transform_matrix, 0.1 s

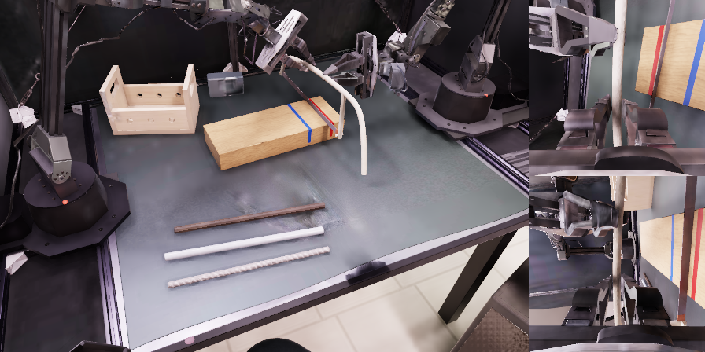R 82 -119 155, -3 100 -6, -11 -6 -99, 11. L 163 -108 145, -9 -72 -69, -14 70 -70, 11. Camera -619 305 596, 68 -26 -68, -36 -93 -1
right matrix: 0.993 -0.113 -0.034 0.082 0.027 -0.061 0.998 -0.119 -0.115 -0.992 -0.057 0.155; gripper: 0.011
left matrix: -0.986 -0.142 -0.088 0.163 -0.036 0.695 -0.718 -0.108 0.163 -0.705 -0.690 0.145; gripper: 0.011

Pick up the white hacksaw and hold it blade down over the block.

right matrix: 0.993 -0.112 -0.034 0.082 0.027 -0.060 0.998 -0.119 -0.114 -0.992 -0.056 0.155; gripper: 0.030
left gripper: 0.000
